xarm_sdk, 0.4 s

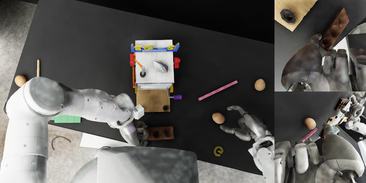R 358 -311 65, 2 61 -79, -96 24 16, 72, tips -57 -55 200, -55 -142 201, -24 -78 96, -5 -82 91, 16 -87 80. L 223 2 17, 18 -71 -68, -96 -28 5, 52, tips -50 65 200, -50 128 200, -25 77 99, -5 79 94, 14 83 85. Camera 245 48 1012, 15 4 -99, 24 -97 0
right.set_servo_cartesian([357.7, -311.5, 65.3, 168.6, 36.4, -110.7])
right.set_gripper_position(654)
right.move_thumb(-56.8, -55.3, 200.3)
right.move_index(-55.0, -141.7, 200.6)
right.move_middle(-24.3, -77.7, 96.4)
right.move_ring(-4.6, -81.7, 91.3)
right.move_little(16.1, -87.3, 80.4)
left.set_servo_cartesian([223.5, 2.1, 17.4, 175.9, -47.3, -70.4])
left.set_gripper_position(471)
left.move_thumb(-50.3, 65.0, 199.5)
left.move_index(-49.6, 128.4, 199.7)
left.move_middle(-25.4, 76.8, 99.3)
left.move_ring(-5.3, 79.3, 94.0)
left.move_little(13.6, 82.9, 84.6)

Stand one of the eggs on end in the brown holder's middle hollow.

right.set_servo_cartesian([357.7, -311.4, 65.3, 168.6, 36.4, -110.8])
right.set_gripper_position(672)
right.move_thumb(-56.7, -55.6, 200.3)
right.move_index(-54.8, -141.1, 200.6)
left.set_servo_cartesian([223.4, 2.7, 30.6, 175.6, -47.3, -70.2])
left.set_gripper_position(652)
left.move_thumb(-53.9, 56.3, 200.0)
left.move_index(-53.0, 137.7, 200.0)
